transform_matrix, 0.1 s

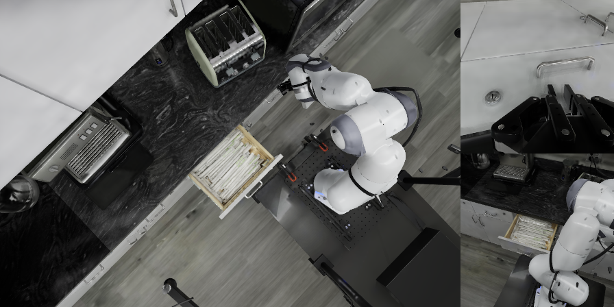R 494 -173 -73, 45 19 -87, -2 98 21, 20. Camera 342 318 1239, 7 -6 -100, -70 -72 0
matrix: -0.891 -0.018 0.454 0.494 0.079 0.978 0.193 -0.173 -0.447 0.208 -0.870 -0.073; gripper: 0.020

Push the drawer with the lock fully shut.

matrix: -0.907 -0.018 0.421 0.470 0.076 0.976 0.205 -0.153 -0.415 0.218 -0.884 -0.050; gripper: 0.019
